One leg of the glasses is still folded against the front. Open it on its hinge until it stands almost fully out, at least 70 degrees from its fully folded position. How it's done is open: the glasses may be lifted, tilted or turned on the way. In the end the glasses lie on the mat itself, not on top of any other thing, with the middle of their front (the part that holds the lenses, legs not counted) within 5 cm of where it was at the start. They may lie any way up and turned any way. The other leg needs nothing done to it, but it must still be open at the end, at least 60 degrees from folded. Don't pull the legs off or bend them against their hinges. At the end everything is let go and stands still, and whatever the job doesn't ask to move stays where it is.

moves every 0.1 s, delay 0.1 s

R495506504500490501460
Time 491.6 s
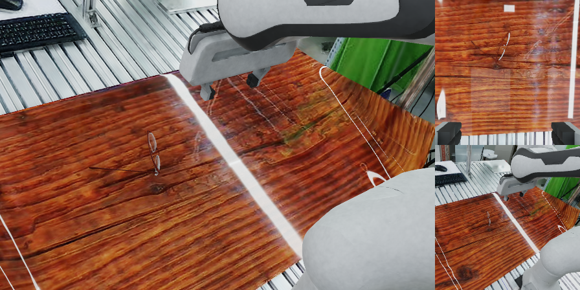C544 R531620403502600498582499558079e596532310

R491513508500480502460
R486522513499473503462
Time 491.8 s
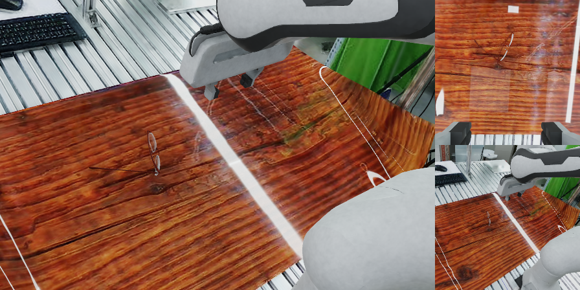C544 R530621404501600499575500566051e596532312

R485525515498468503484
R483524516497466503505
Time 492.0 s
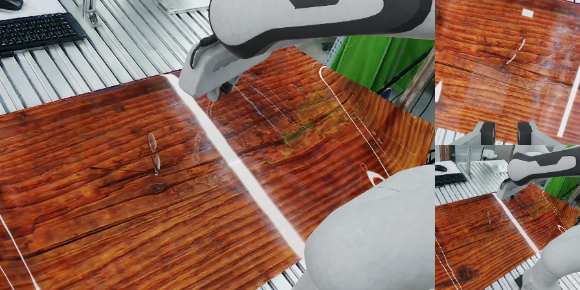C544 R526627407499600498553502585020e593529320

R484523516497467503500
R484523515497467502500
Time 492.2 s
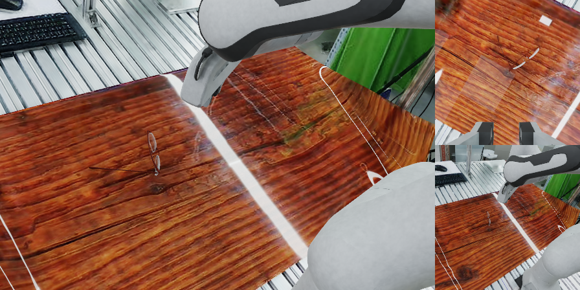C544 R524631409499600496536504593022e590528326

R485524514497467502500
R484525513497467502500
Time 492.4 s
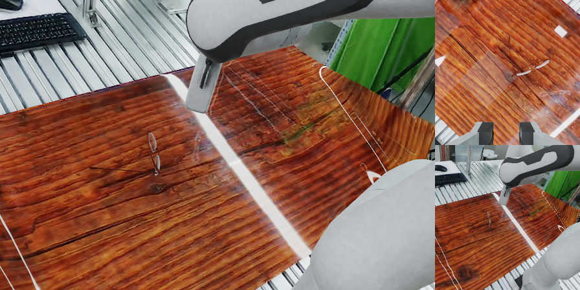C544 R521636412499600494512507599022e586526334

R485526514496467502500
R485526513496466501500
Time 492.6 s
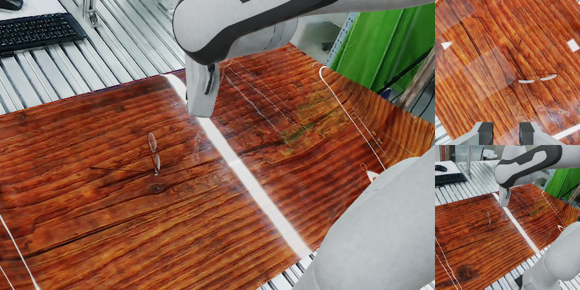C544 R517643415500600490480509598022e578526342

R485525514496466501500
R486526513496467501500
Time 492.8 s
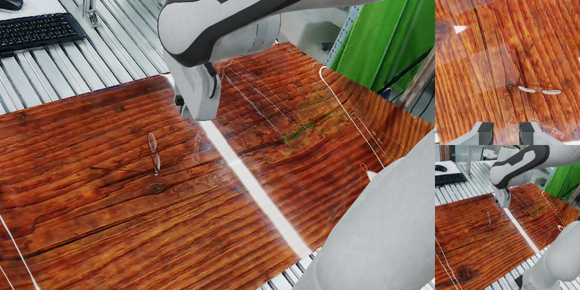C544 R515647417502599489461511592022e573527346

R488527513496467500500
R488528512497467499500
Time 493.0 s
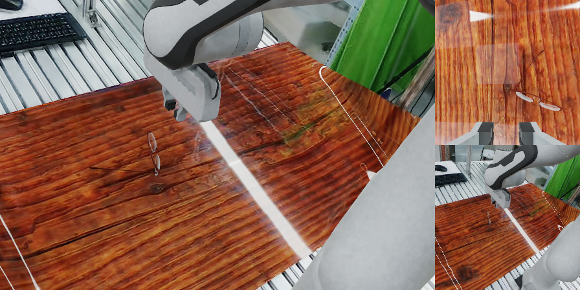C544 R512652419505599487440514579022e567528351

R487527512497467499500
R488528511497466498500
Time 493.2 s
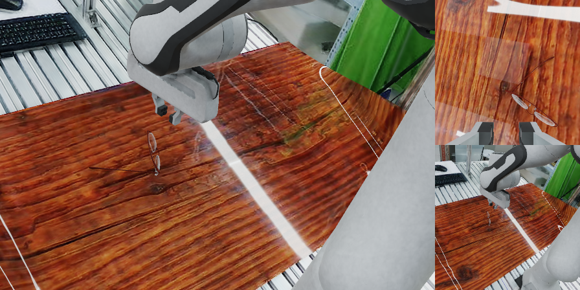C544 R509659422510599486418516555022e558531357

R490528511497466498500
R491530510498467497500
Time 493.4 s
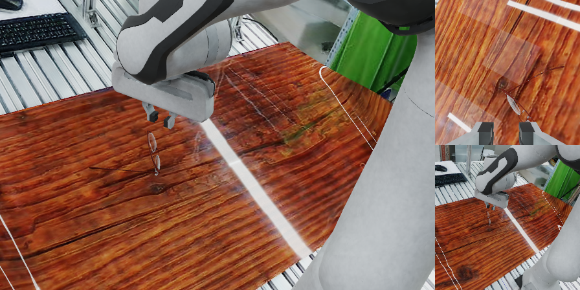C544 R507665424516598487407519532022e552534361

R492530510498467497500
R493528508498470497500
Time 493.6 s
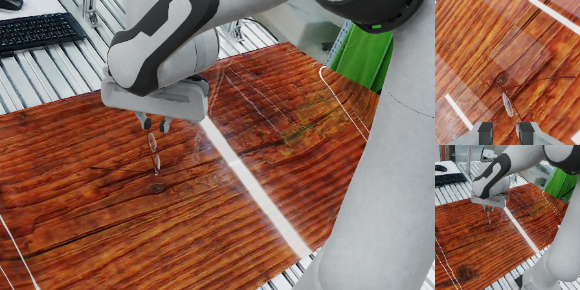C544 R505671425521597491403521508022e547538365

R494525508499473498500
R497518506500479498500
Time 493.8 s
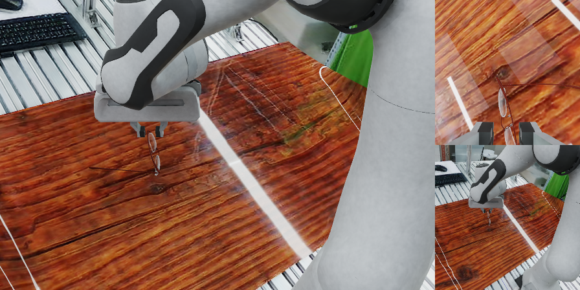C544 R504676426523597493403523492022e544540367

R498514503500484498500
R499507502499492499500
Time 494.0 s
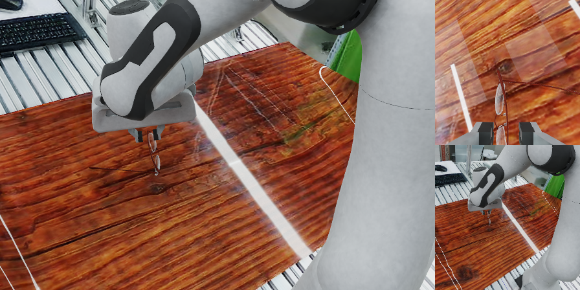C544 R504680427526597497406524476022e542542369

R499502502
hold
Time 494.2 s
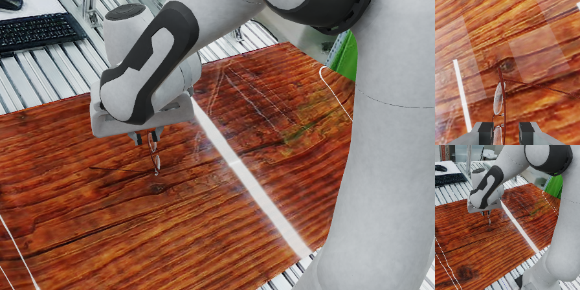C544 R504680428526597497407524474022e541543369

hold
hold
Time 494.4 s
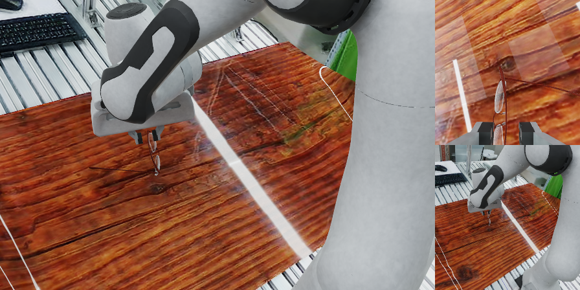C544 R504680428526597497407524474022e541543370

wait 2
R501505500
R502509501
R504516501
R504518501
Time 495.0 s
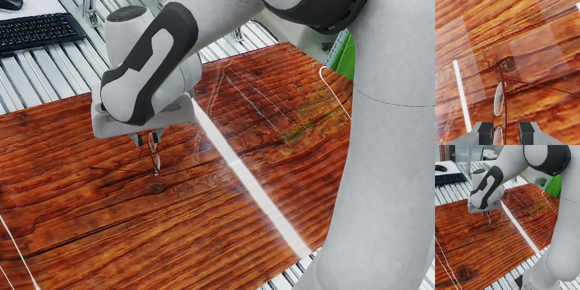C544 R504682428526596497407524474022e540544371

R504517501
R503515501
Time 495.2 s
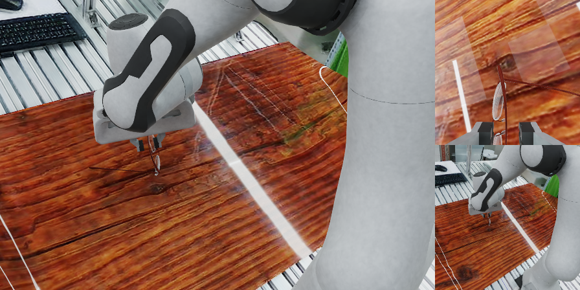C544 R505686428526596496406524474022e539546372

R503512501501500500500
R502509501
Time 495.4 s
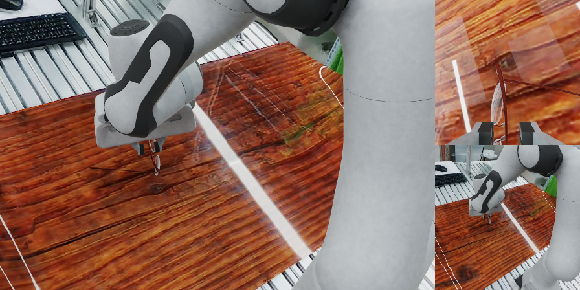C544 R506689428526597496406524474022e538547373

R501505501
hold
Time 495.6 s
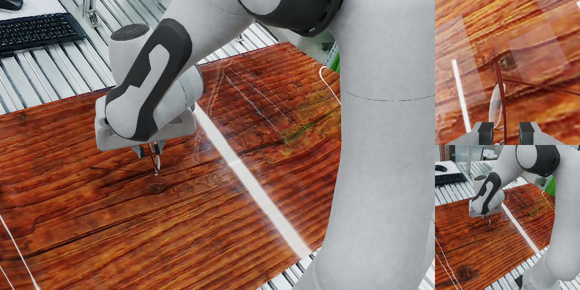C544 R506690428526597497406524474022e537548374

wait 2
R500501501501500500495
R500501500500500500495
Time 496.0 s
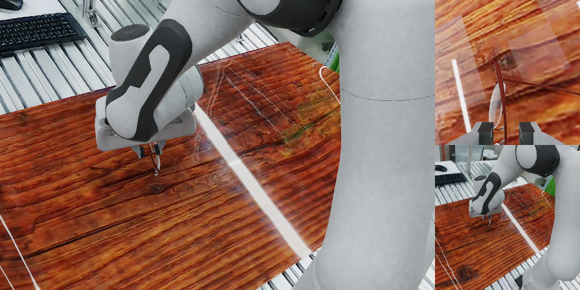C544 R506690428526597497406524474022e537548374

R500500500500500500495
R500500500500500500495
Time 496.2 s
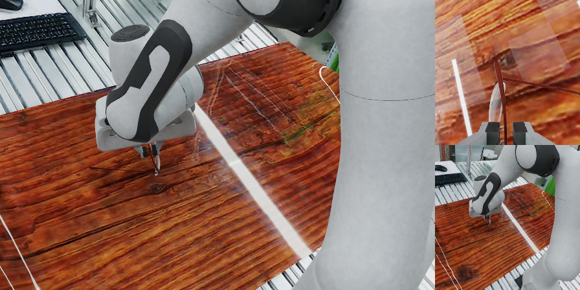C544 R507691428526597497406524474014e537548374

R500500500500500500495
R500500500500500500495
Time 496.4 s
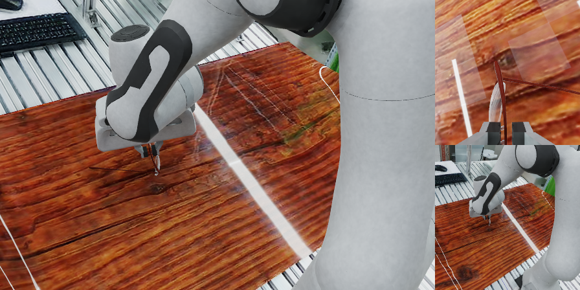C544 R506691428526597497406524474006e537548374

hold
hold
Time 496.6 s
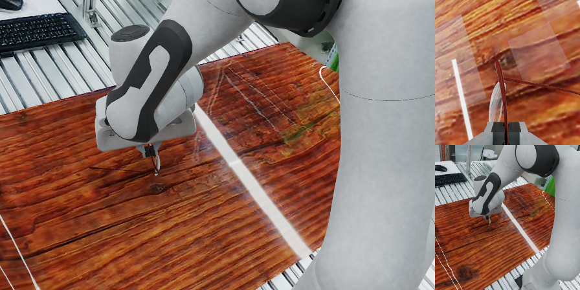C544 R506691428526597497406524474002e537548374

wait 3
R498500499501503501500
R496501499502506501500
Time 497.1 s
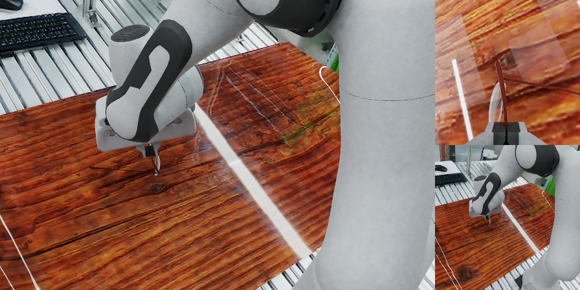C544 R506691428526597497406524475002e537548374

R493502498504510501500
R491503498505513501500
